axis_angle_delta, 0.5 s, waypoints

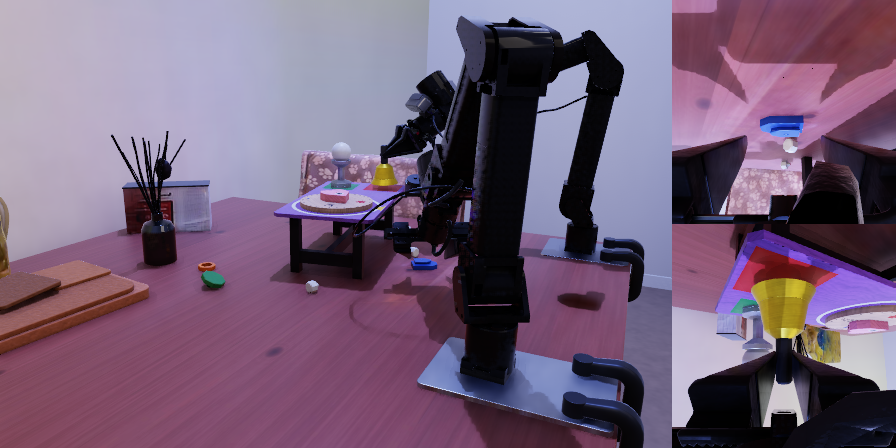R 391 -156 195, 60 60 -53, -70 71 1, 15. L 211 14 41, 37 -58 -72, 84 54 1, 64. Camera -182 944 362, 52 -81 -25, -84 -54 0

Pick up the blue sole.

right position: 0.2 0.1 -0.9; rotation: 0.31 -0.94 0.15 0.9; gripper: 0.0
left position: 0.2 -0.7 0.3; rotation: -0.92 -0.07 -0.39 1.4; gripper: 6.6
